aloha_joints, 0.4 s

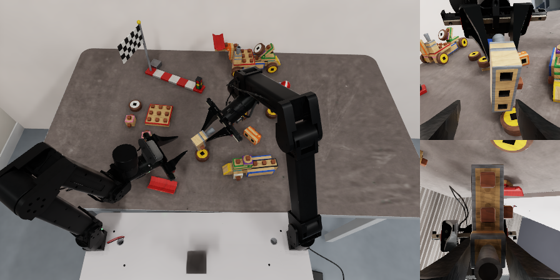R joints 22 126 101 -80 -60 56, 300 -27 139, -45 75 -48, -76 -60 -23, 31. L joints -35 88 12 66 18 20, 266 59 124, 60 -78 -19, -79 -55 -27, 51. Camera -142 -32 836, 52 -1 -86, 0 -100 1
[-0.604, 1.531, 0.206, 1.149, 0.320, 0.355, 0.58, 0.383, 2.191, 1.759, -1.404, -1.042, 0.981, 0.35]

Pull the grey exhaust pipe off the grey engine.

[-0.644, 1.575, 0.190, 1.249, 0.307, 0.344, 0.58, 0.369, 2.202, 1.705, -1.356, -1.128, 0.965, 0.00]
